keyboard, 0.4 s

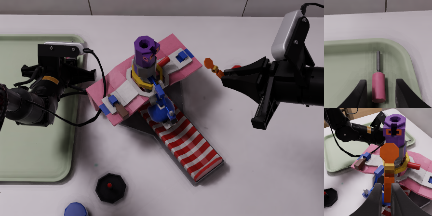R 106 609 343, -85 41 33, 40 9 91, 8. L -233 842 534, 9 49 86, 100 -2 -9, 24. Camera 864, -1 90 43, 100 1 0

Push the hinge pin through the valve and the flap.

R> x8 L> d1 f2 w4 x1
